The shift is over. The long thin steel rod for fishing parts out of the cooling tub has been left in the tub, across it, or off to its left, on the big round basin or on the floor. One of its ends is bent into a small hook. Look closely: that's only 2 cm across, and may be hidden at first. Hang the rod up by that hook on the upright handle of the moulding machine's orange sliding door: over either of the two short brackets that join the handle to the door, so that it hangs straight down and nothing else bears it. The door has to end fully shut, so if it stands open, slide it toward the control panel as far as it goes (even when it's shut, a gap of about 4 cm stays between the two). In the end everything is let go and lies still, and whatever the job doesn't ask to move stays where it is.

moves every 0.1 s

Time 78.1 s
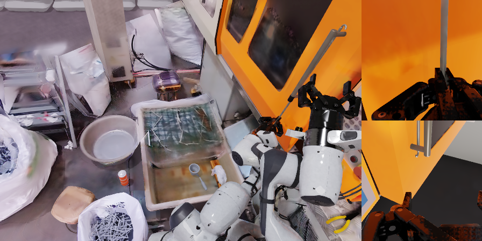C547 R613579376524456587404500527087e588712272 L635679429572499569431494572007e528697300

L500506498
L500506498
L500506497
L500506497
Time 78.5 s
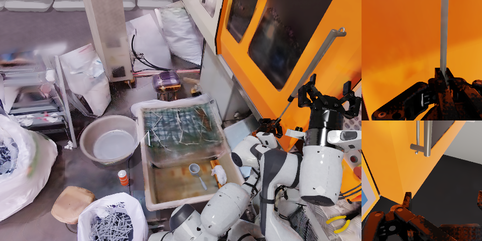C547 R613579376524456587404500527087e588712272 L635681428573499569431494572007e528697299

L499506498
L499504499
L500504499
L501503499
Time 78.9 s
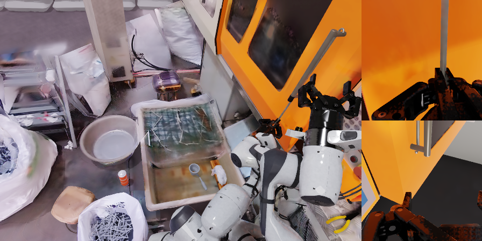C547 R613579376524456587404500527087e588712272 L635682428573499569431494572007e528697298

L501503499
L501503499
L501503499
L501503499
L501503499
L501503499
L501503499
L501503499
L501503499
L501503499
L501503499499500500526
L501502499499500500526
L501502496499500500525
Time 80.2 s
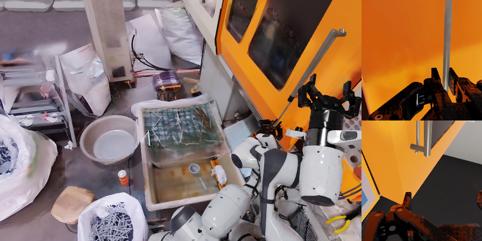C547 R613579376524456587404500527087e588712272 L636683427573500569431495573021e528697298

L499496495500499500516
L492497490500499500507
L485499485
L478500483
